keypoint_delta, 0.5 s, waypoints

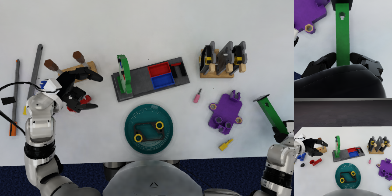R 468 644 27, -18 92 35, 89 0 46, 27, tips -12 65 124, -13 100 122, -48 41 56. L -138 511 123, 94 31 -13, 4 27 96, 74, tips 15 35 125, 16 122 133, 47 35 55. Camera 692, 1 98 20, 100 -1 0

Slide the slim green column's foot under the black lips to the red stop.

R500500500513500507487500494t500500500 L514501495501485392465457454t498507500i498492500
